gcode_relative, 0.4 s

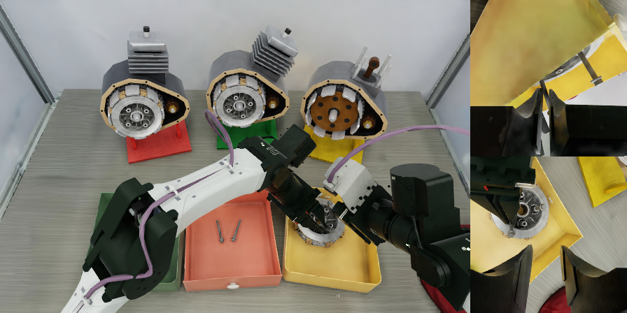R 302 -225 151, 70 28 -66, 65 -63 42, 31. L 319 -174 60, -3 -54 -84, 58 -70 43, 7. Camera 4 0 709, 60 1 -80, 2 -100 0

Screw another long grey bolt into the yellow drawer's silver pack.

T1 G91 G1 X3.9 Y9.4 Z-3.2 A-1.3 B-1.0 C3.6 S30.8
T2 G91 G1 X15.8 Y-1.3 Z11.6 A-1.3 B1.0 C6.1 S0.0
